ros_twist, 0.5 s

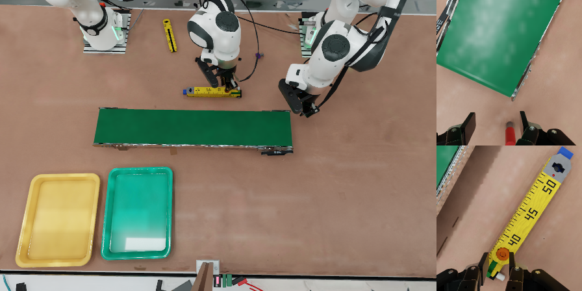R 283 54 80, 2 1 -100, -86 -52 -2, 30. L 411 328 147, -2 3 -100, -90 -44 1, 60. Camera 865 19 1036, -32 1 -95, -1 100 1

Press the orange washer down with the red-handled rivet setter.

right_twist: {linear: {x: 0.022, y: -0.047, z: 0.058}, angular: {x: 0.00, y: 0.00, z: 0.31}}
right_gripper: {position: 0.030}
left_twist: {linear: {x: -0.059, y: 0.088, z: -0.017}, angular: {x: 0.01, y: -0.01, z: 0.06}}
left_gripper: {position: 0.060}
